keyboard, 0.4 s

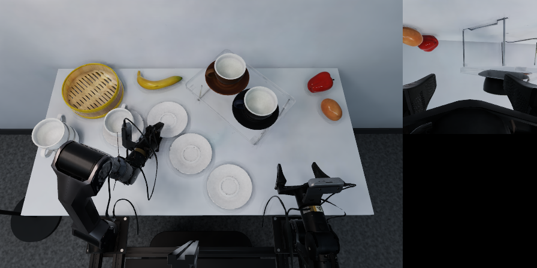R 290 737 186, -2 31 95, -100 4 -4, 99. L -154 837 350, 34 45 82, -17 89 -42, 50. Camera 881, 0 93 37, 100 0 0

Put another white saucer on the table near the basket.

L> r1
